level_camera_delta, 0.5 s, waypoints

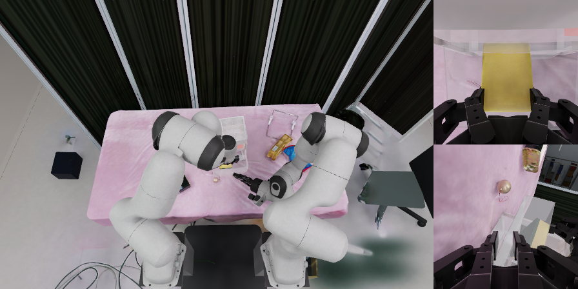R 75 1277 558, -76 33 56, -42 -91 -4, 20. L 12 1235 614, -2 98 19, 99 0 11, 53. Camera 1350, -2 86 51, 100 3 0

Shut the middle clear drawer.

R500500500500500500480 L501502498502500500521
